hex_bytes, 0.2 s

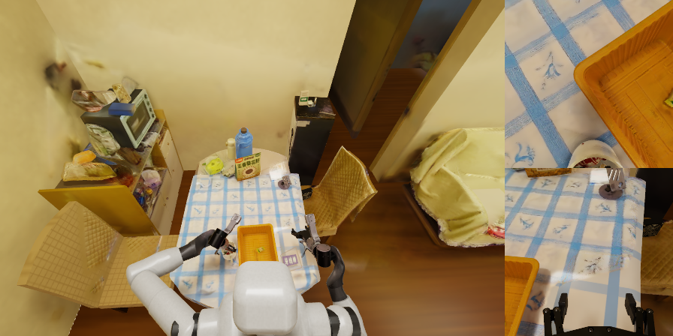R 274 1088 541, -18 59 78, 98 2 21, 71. L -116 1175 474, 13 96 25, 88 0 -47, 24. Camera 1254, 1 74 68, 100 -1 0

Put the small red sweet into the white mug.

8008008008008008000008008008008048098078E3
